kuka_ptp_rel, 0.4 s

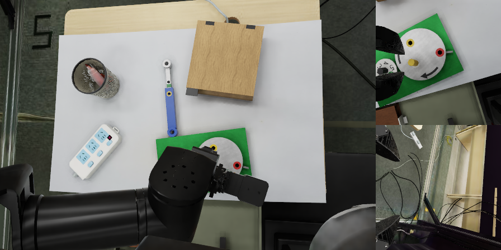R joints 8 -8 -19 -116 11 44 43, 486 -335 195, 79 22 -57, 27 -96 0, 92. L joints -39 84 -108 -148 -26 58 -40, 120 294 111, -1 0 -100, -95 30 1, 31. Camera 147 216 865, 10 17 -98, 3 -99 -17

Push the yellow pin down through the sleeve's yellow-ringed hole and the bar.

L: PTP_REL {A1 0.98, A2 -0.89, A3 0.04, A4 -1.10, A5 2.40, A6 3.04, A7 2.42}
L: GRIP(31.6)
